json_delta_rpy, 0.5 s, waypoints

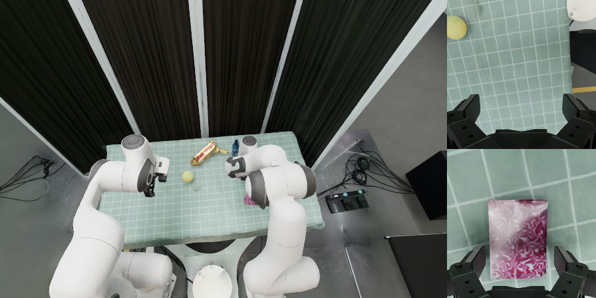R 553 -161 16, -1 0 -100, -100 9 1, 70. L 330 248 317, 0 2 -100, -100 2 0, 85. Camera -82 -40 1265, 54 0 -84, 3 -100 2

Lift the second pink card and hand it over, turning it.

{"right": {"position": {"x": 0.3, "y": -1.3, "z": 0.8}, "rotation": {"roll": -0.1, "pitch": -0.1, "yaw": 0.3}, "grip": 0.49}}
